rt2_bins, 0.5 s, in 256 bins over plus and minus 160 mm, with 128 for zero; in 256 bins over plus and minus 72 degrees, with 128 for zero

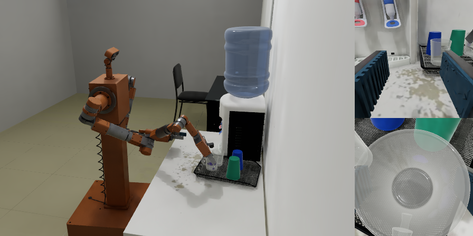R 662 -324 107, 55 12 -83, 21 -98 0, 73. L 475 -57 118, 97 -23 2, -23 -97 0, 46. Base. Camera 641 -1914 922, -10 93 -34, 99 11 0

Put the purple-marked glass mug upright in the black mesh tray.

0 130 128 114 128 129 128 75 128 128 128 128 128 128 122 128 128 128
